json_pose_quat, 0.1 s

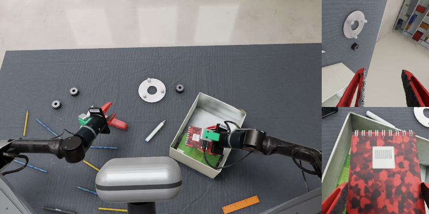R 352 -237 199, 34 52 -78, 93 -28 22, 80. L 466 126 273, 79 -40 -46, 56 18 81, 39. Camera 27 -46 1208, 43 -2 -90, -5 -100 0
{"right": {"position": [0.352, -0.237, 0.199], "rotation": [0.103, -0.738, -0.589, -0.312], "gripper": 0.080}, "left": {"position": [0.466, 0.126, 0.273], "rotation": [0.490, 0.618, 0.590, 0.172], "gripper": 0.039}}

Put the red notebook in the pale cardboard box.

{"right": {"position": [0.353, -0.235, 0.194], "rotation": [0.105, -0.737, -0.589, -0.313], "gripper": 0.039}, "left": {"position": [0.466, 0.126, 0.274]}}
